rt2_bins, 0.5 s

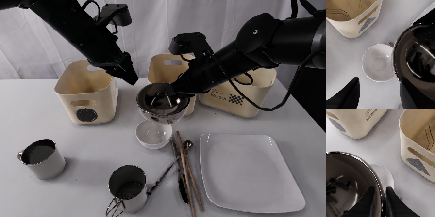R 375 -51 209, 45 54 -71, 65 -74 -15, 12. L 368 70 259, 30 -43 -85, -73 -68 9, 45. Camera -3 -24 469, 77 2 -64, 2 -100 -2

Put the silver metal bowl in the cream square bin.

0 188 58 142 120 129 71 255 100 167 139 127 125 148 139
